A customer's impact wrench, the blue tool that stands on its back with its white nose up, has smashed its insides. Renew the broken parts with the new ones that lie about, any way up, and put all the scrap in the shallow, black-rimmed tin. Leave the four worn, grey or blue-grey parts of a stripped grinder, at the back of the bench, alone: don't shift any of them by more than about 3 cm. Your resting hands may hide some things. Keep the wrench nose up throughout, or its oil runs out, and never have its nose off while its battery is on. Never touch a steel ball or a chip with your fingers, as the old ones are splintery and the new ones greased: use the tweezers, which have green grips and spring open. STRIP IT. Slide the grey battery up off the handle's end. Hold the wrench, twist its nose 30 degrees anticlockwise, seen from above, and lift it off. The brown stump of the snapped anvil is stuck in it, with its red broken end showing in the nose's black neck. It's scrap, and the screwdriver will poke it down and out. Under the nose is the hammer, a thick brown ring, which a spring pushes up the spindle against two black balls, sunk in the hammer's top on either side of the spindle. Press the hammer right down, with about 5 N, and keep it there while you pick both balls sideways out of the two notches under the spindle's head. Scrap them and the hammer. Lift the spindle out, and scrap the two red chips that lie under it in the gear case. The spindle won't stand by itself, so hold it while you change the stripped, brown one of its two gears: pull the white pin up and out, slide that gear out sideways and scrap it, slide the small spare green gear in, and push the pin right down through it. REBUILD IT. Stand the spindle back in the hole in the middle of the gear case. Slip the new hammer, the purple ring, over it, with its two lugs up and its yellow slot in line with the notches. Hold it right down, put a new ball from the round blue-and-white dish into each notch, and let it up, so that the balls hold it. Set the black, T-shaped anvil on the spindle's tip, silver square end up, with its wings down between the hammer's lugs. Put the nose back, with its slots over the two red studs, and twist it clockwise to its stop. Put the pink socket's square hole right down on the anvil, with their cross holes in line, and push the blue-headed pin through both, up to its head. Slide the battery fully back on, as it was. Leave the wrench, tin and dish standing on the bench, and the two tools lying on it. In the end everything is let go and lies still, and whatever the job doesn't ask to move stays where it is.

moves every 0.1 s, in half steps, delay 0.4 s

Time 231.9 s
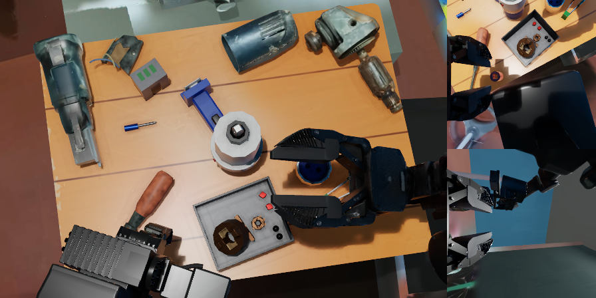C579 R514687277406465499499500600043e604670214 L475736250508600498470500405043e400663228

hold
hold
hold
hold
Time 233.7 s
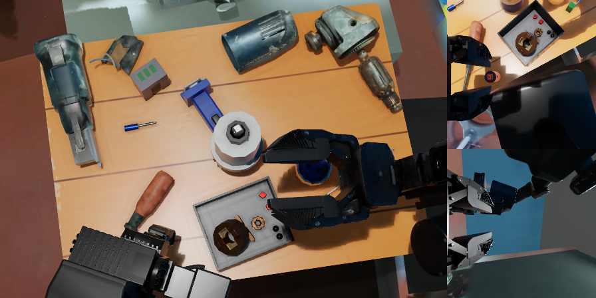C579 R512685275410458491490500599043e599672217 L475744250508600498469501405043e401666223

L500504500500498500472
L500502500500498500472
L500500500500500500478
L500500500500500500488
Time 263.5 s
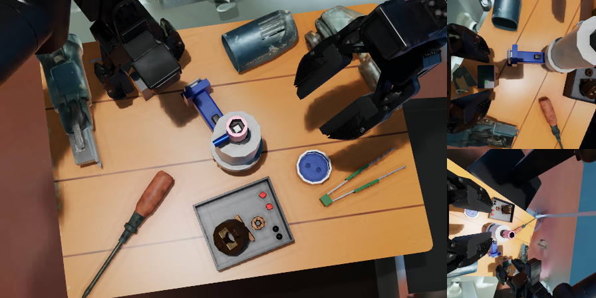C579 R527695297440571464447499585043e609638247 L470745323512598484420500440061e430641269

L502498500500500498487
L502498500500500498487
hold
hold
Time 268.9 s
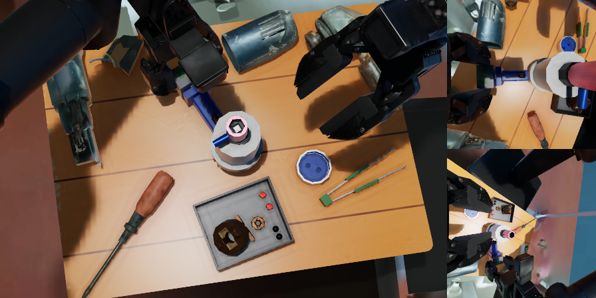C579 R527695297440571464447499585043e609638247 L486742323512598483418500443048e439641271

L498504500500502502515
L498504498500500500513
L498502498500500500507
hold
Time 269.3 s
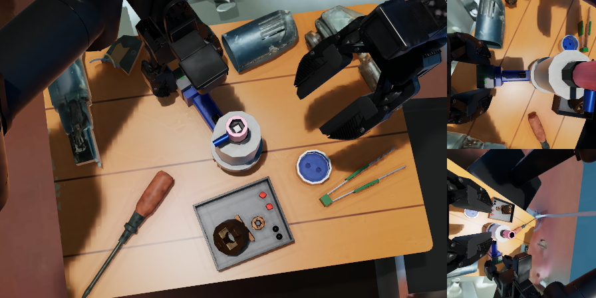C579 R527695297440571464447499585043e609638247 L486744323512598483417500444049e441642271

hold
hold
hold
hold
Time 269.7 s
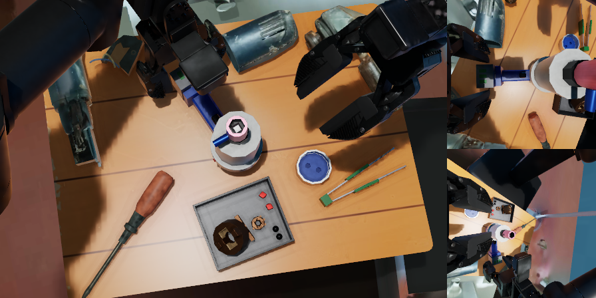C579 R527695297440571464447499585043e609638247 L486744323512598483417500444062e441642271

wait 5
L498480504
L496458506
L488428505
L480412499
L465426488
L463452478
L463470474
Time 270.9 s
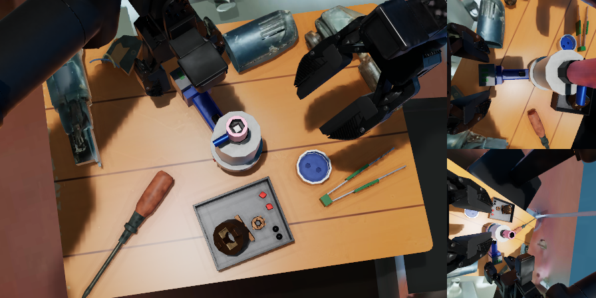C579 R527695297440571464447499585043e609638247 L485740323511598482417499444062e437640271

L471474479
L479482487
L483488489
L485492489
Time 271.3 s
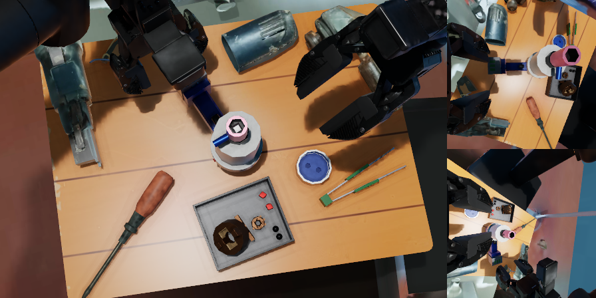C579 R527695297440571464447499585043e609638247 L478728319511598483417500444062e422633270

L484492491
L486494493
L488494495
L488496495
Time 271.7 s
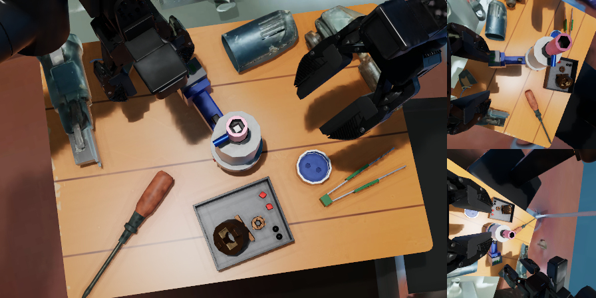C579 R527695297440571464447499585043e609638247 L475725316512598483417500444062e416631268

L488496495
L488496495
L494496498
L496496500
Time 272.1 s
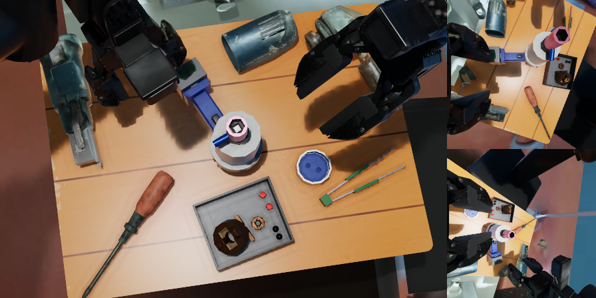C579 R527695297440571464447499585043e609638247 L472724314512598483417500444062e412630266

Le496506496
hold
hold
hold
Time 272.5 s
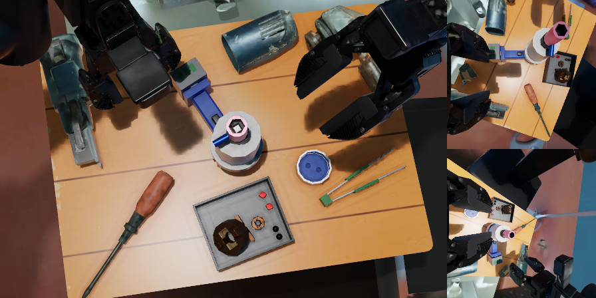C579 R527695297440571464447499585043e609638247 L470724313512598483417500444062e410630265

hold
hold
hold
hold
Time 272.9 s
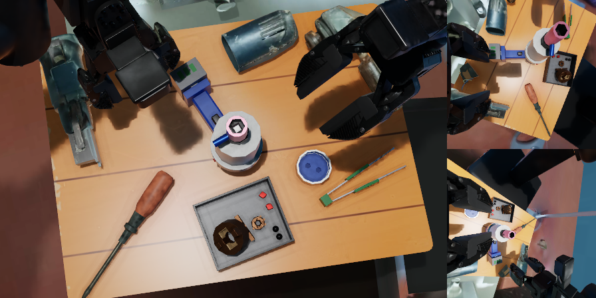C579 R527695297440571464447499585043e609638247 L470723313511598483417500444062e410631265

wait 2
L504492496499490488500
L506482492499480474500
L503480488499476468500
L507482484499476470500
L509484480497474472500
L509486478497474472500
L509488478497472472500
L511488477495470472500
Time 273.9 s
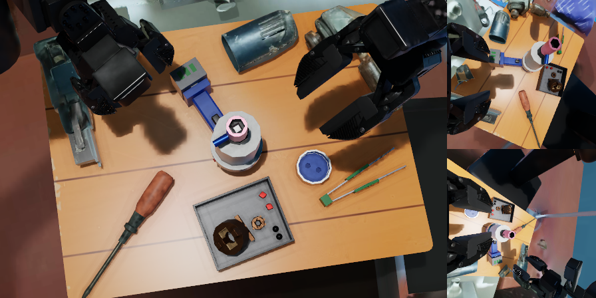C579 R527695297440571464447499585043e609638247 L471720312530594485426514434062e402631259

L511490477495470474489
L509490476495470476489
L509492474493470478480
L511492475491468480485
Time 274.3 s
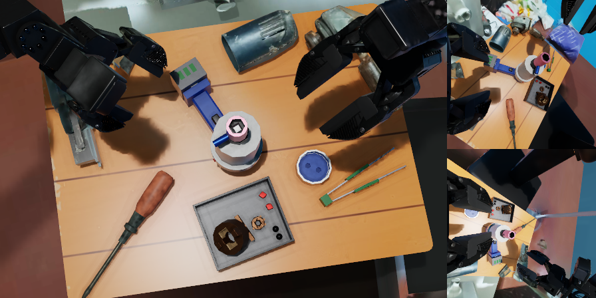C579 R527695297440571464447499585043e609638247 L474717308551586492445525421062e393631250

L513492475491466482485
L513492475491466484491
L511492475489466486484
L513492475487466487487
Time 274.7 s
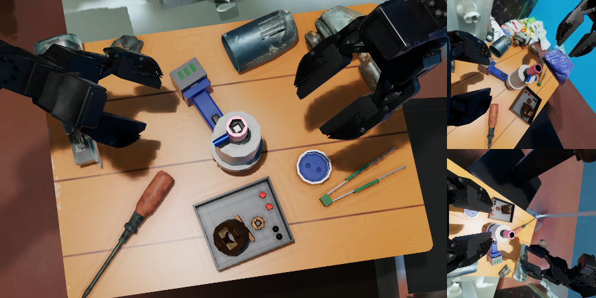C579 R527695297440571464447499585043e609638247 L476714304566575502469530410048e386631241

L513494475486466491480
L513496475486466493485
L517494475486466497485
L517494475482466501491
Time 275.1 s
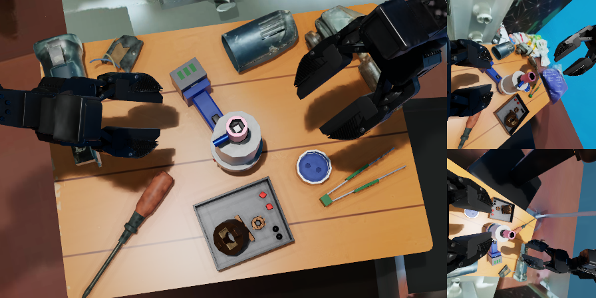C579 R527695297440571464447499585043e609638247 L478713300571568515496526403032e381629234

L519492475482468503485
L517492479482468507488e506512508
L521492481480472511493e515518523
L525492481481474513500
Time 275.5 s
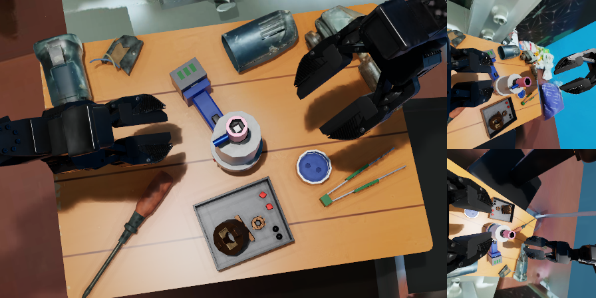C579 R527695297440571464447499585043e609638247 L480712296568568526522515404014e380628230

L525494483479478519500
L527494487479480521500
L530492495481486523500
L528498495479490527500
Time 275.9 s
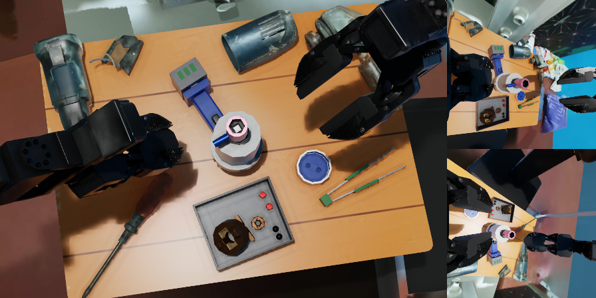C579 R527695297440571464447499585043e609638247 L483712292556577531543504410000e382630233

L526498501481496527500
L524500501485500523500
L516502503489502521500
L510502502493502512500
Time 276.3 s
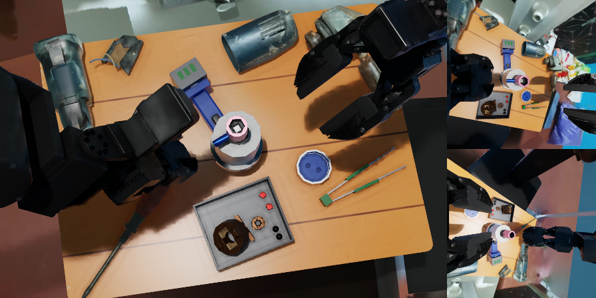C579 R527695297440571464447499585043e609638247 L487712288538589524555499417000e392635247

L508502506494502510500
L506506506493504514500
L512506503491506516500
L510504506491506516500
